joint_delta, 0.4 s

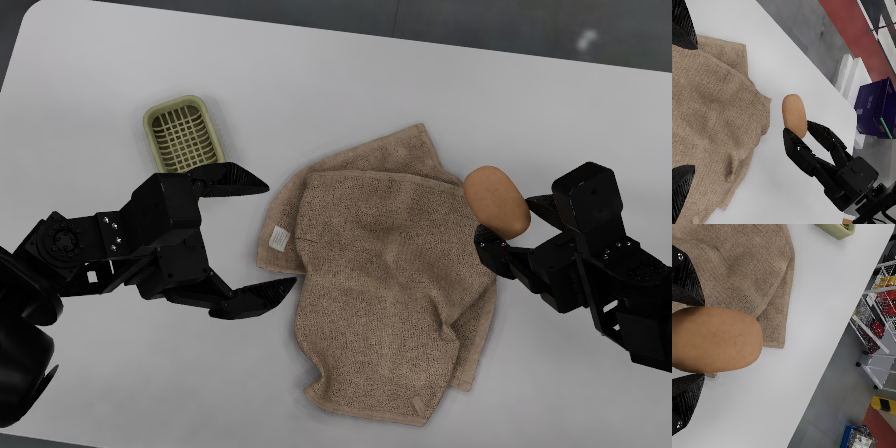R joints -49 -39 53 -107 -74 55 -24, 535 -45 126, 56 41 -72, 62 -79 2, 58. L joints -3 59 -1 -125 34 42 -44, 452 187 212, 40 -71 -58, -89 -44 -8, 92. Camera 207 99 1009, 31 5 -95, 15 -99 0

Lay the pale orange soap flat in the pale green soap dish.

R443487551511598496687459 L238452267581417551384500
